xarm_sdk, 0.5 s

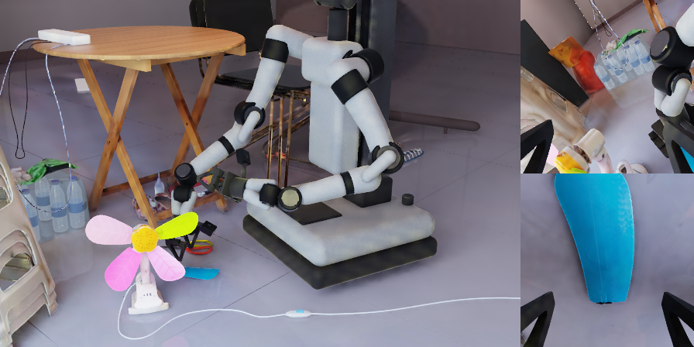R 506 -122 79, -3 2 -100, 71 71 0, 89. L 487 49 371, 47 -88 -6, -76 -37 -53, 89. Base. Camera 1145 1571 1001, -45 -83 -34, -88 48 0
right.set_servo_cartesian([506.4, -122.0, 78.9, -179.8, -2.0, 134.9])
right.set_gripper_position(844)
left.set_servo_cartesian([487.0, 49.3, 370.8, -96.1, -57.7, -146.8])
left.set_gripper_position(840)
base.move(0.0, 0.0, 0.0)

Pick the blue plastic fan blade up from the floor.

right.set_servo_cartesian([509.2, -122.8, 53.6, -179.9, 0.0, 137.0])
left.set_servo_cartesian([487.4, 50.6, 368.3, -96.5, -57.5, -146.3])
base.move(-0.1, 0.0, 0.0)
